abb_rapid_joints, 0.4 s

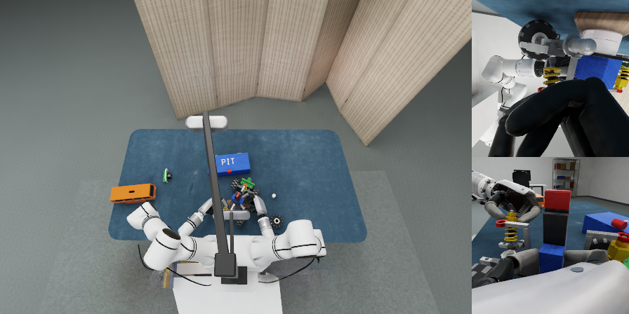R joints 4 -123 0 -75 -86 75 9, 276 -40 83, 29 95 -15, 96 -29 1, 31, tips -1 93 125, -16 121 152, -14 79 81, -30 80 71, -46 83 61. L joints -37 -103 23 -92 72 81 -26, 229 48 108, -14 -99 -8, 98 -12 -17, 22, tips -1 92 121, 21 115 146, 18 80 81, 34 81 71, 54 79 71. Camera -100 -13 1288, 48 0 -88, -2 -100 -1
T_ROB_R: MoveAbsJ [4.3,-123.2,0.1,-74.6,-85.6,75.0,9.2], vmax, fine, tool0;
T_ROB_R: g_MoveTo 30.8;
T_ROB_R: Set_thumb [-1.2,93.4,125.4];
T_ROB_R: Set_index [-16.0,121.2,151.8];
T_ROB_R: Set_middle [-13.9,79.3,80.9];
T_ROB_R: Set_ring [-30.3,79.7,70.7];
T_ROB_R: Set_little [-45.8,83.0,61.0];
T_ROB_L: MoveAbsJ [-36.7,-103.2,23.3,-92.4,71.7,81.2,-26.0], vmax, fine, tool0;
T_ROB_L: g_MoveTo 21.8;
T_ROB_L: Set_thumb [-0.7,92.1,121.4];
T_ROB_L: Set_index [20.6,114.8,146.1];
T_ROB_L: Set_middle [17.9,79.8,81.4];
T_ROB_L: Set_ring [33.5,80.8,70.7];
T_ROB_L: Set_little [54.4,79.4,71.0];

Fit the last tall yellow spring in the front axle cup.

T_ROB_R: MoveAbsJ [4.5,-122.9,0.1,-74.9,-85.4,74.6,9.1], vmax, fine, tool0;
T_ROB_R: g_MoveTo 0.0;
T_ROB_R: Set_thumb [-1.4,93.0,126.0];
T_ROB_R: Set_index [-16.0,120.6,151.7];
T_ROB_R: Set_little [-45.9,82.9,61.1];
T_ROB_L: MoveAbsJ [-36.0,-104.6,23.1,-91.3,71.5,81.1,-26.2], vmax, fine, tool0;
T_ROB_L: g_MoveTo 0.0;
T_ROB_L: Set_thumb [-0.6,91.9,121.6];
T_ROB_L: Set_ring [33.5,80.9,70.6];
T_ROB_L: Set_little [54.3,79.4,70.9];
